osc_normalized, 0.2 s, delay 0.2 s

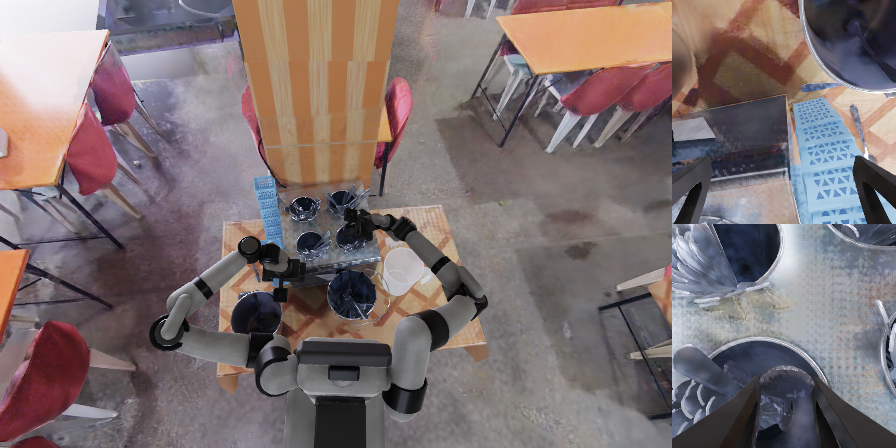R 500 -14 265, 6 72 -69, 100 -1 7, 32. L 307 188 268, 1 1 -100, -2 100 1, 89. Camera -121 23 1398, 50 0 -87, 4 -100 2

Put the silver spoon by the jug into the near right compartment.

[-0.004, 0.003, -0.003, 0.000, 0.000, 0.000, 0.01, 0.000, 0.000, 0.000, 0.000, 0.000, 0.000, -0.99]
